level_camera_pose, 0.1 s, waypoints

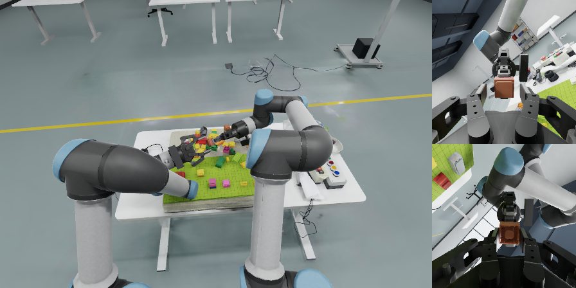R -24 669 662, -86 0 -50, 34 -74 -58, 31. L -67 667 637, 87 0 50, 37 67 -64, 50. Camera 946, -2 72 69, 100 3 0
R494667416414500450534426442031 L483667409587500550537567436050

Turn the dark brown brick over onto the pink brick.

R494667416413501450533426442030 L485667411587499550537567436050
